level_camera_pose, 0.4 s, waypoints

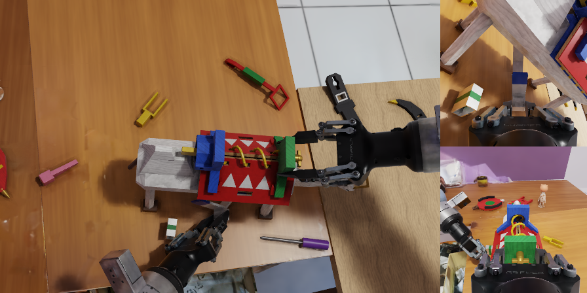R 196 688 244, -87 50 4, 4 0 100, 48. L 123 844 189, 54 47 70, 66 -75 0, 22. Camera 872, 13 93 35, 99 -14 0
R549672311413550504504500600048 L531711297554547570566425500022

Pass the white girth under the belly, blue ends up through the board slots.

R549672311413550504504500600003 L533708297538561570586449498000
